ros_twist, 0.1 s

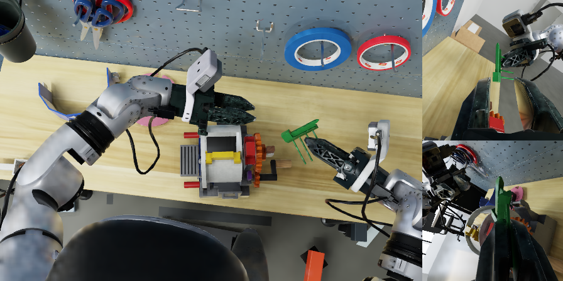R 272 -167 190, 48 85 -20, 41 -42 -81, 2. L 296 -53 229, 2 -98 -19, -84 -12 53, 22. Camera 105 -19 811, 23 3 -97, 14 -99 0

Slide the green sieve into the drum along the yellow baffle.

right_twist: {linear: {x: 0.028, y: 0.074, z: 0.008}, angular: {x: 1.20, y: -0.36, z: -0.41}}
right_gripper: {position: 0.000}
left_twist: {linear: {x: 0.000, y: 0.000, z: 0.000}, angular: {x: 0.00, y: 0.00, z: 0.00}}
left_gripper: {position: 0.023}
